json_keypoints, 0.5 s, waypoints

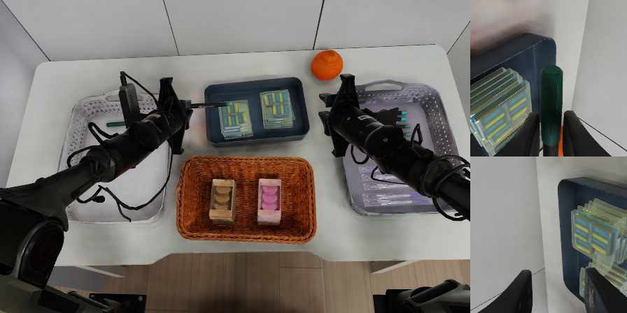R 395 -165 199, 76 24 -61, -63 3 -77, 32. L 431 142 161, 72 -26 -65, 68 3 74, 14. Camera -2 1 864, 40 4 -92, -3 -100 -6
{"right": {"points": [303.8, -193.7, 271.7, 411.1, -165.9, 218.9, 378.0, -164.1, 178.4]}, "left": {"points": [344.9, 172.9, 239.1, 442.2, 142.4, 173.6, 419.3, 141.6, 148.8]}}

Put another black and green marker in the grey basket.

{"right": {"points": [289.7, -142.8, 283.1, 402.7, -122.8, 239.2, 372.9, -121.7, 195.1]}, "left": {"points": [329.3, 90.3, 240.9, 431.7, 61.9, 184.2, 420.6, 62.4, 167.6]}}
